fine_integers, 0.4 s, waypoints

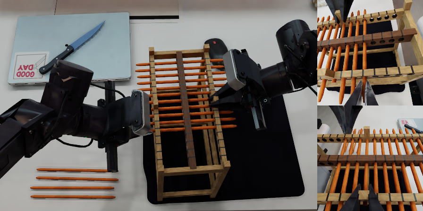R 360 -135 201, -2 86 -51, 100 1 -1, 12. L 308 8 190, 11 -80 -59, -99 -1 -17, 7. Camera 0 2 830, 49 -3 -87, -6 -100 1
35976,-13477,20075,-15816,-15907,-8903,1190,30832,760,19038,16460,-17692,10008,694

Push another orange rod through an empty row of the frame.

35969,-13390,20080,-15848,-15797,-8854,0,30943,815,19098,16452,-17655,10095,1969
